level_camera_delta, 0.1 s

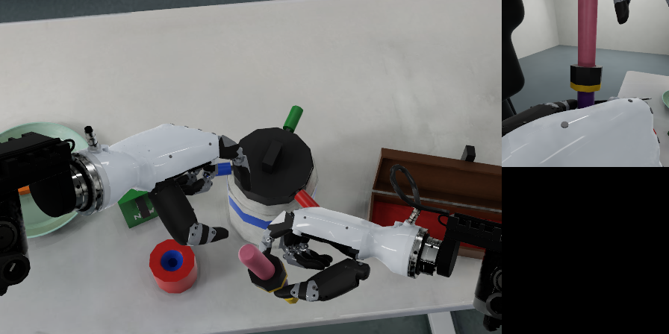R 22 683 215, -84 18 -51, -52 2 86, 16, tips -26 120 184, -32 163 205, -38 125 157, -59 130 148, -79 136 140. L -19 585 261, 64 70 -30, 41 2 91, 50, tips 9 107 196, 10 189 202, 23 127 151, 45 133 145, 66 138 140. Camera 888, 0 88 47, 100 0 0

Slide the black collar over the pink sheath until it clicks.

R518510509510501481484t500499500i500500500 L500500500500500500506t500501500i500500500
